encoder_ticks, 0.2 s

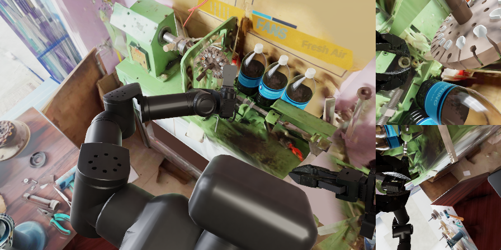R joints -19 -51 2 -127 117 -79 -44, 346 -119 362, 2 84 -54, -80 34 49, 26. L joints -57 38 -72 -88 103 10 69, 619 212 198, 65 25 -72, 36 -93 0, 26. Camera -17 32 1067, 43 24 -87, 49 -87 0
1835,1469,2067,608,3374,1151,1544,26,1404,2483,1225,1048,3224,2156,2834,26

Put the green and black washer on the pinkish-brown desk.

1835,1469,2067,608,3374,1151,1544,26,1405,2484,1225,1045,3221,2153,2835,17
